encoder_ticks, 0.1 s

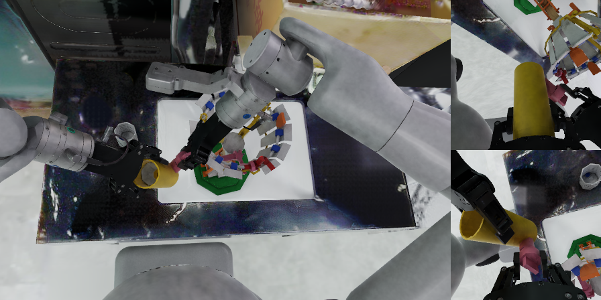R joints 132 36 -122 -99 94 53 55, 321 -16 271, -27 47 -84, 91 -16 -38, 27. L joints -101 64 83 -122 131 -18 66, 283 46 287, -8 -69 -72, 83 -44 33, 50. Camera 138 10 881, 30 -15 -94, -5 -99 15
3545,2457,659,922,3119,2657,2675,27,898,2774,2991,665,3533,1842,2796,50

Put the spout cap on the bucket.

3551,2454,661,920,3122,2657,2676,0,898,2774,2991,665,3533,1843,2795,10
